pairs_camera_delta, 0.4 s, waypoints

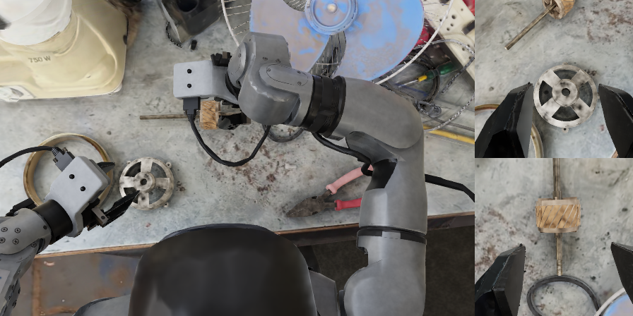R -23 -89 598, -29 14 95, -2 -99 13, 68. L -172 34 552, 51 -39 77, 70 71 -11, 51. Camera 657, 0 -19 -98

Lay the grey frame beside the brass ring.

R: position x=+0 y=-1 z=-3 rotation rx=-0.6 ry=-0.2 rz=+0.2 grip=+1 | L: position x=-1 y=+0 z=+0 rotation rx=-0.7 ry=+0.7 rz=-0.2 grip=+1
